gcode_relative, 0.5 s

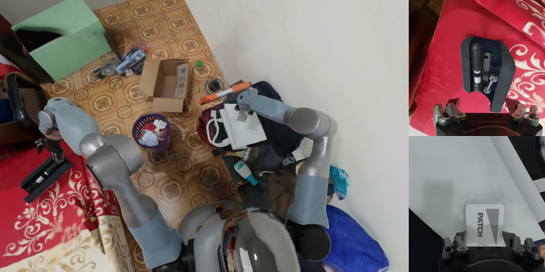R 648 -232 81, 27 -14 -95, 48 88 1, 63. L 426 692 376, -26 63 -73, -73 -63 -28, 78. Camera 116 87 1230, 34 -5 -94, -16 -99 0

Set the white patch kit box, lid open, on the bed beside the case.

T1 G91 G1 X-2.6 Y11.8 Z42.5 A0.6 B-0.2 C-0.6 S50.3
T2 G91 G1 X8.0 Y-51.3 Z6.7 A-6.2 B-6.2 C-4.0 S78.4
